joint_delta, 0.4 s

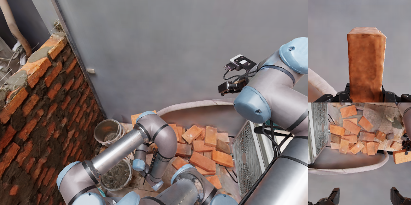R joints 44 -126 110 -94 -70 -41, 375 -302 1015, 47 1 -88, 1 100 2, 88. L joints 43 2 106 -289 -50 91, 566 81 479, 99 -12 0, 0 0 100, 48. Camera -57 -14 1493, 63 3 -78, 1 -100 -3

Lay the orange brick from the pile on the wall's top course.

L566385585537562494460
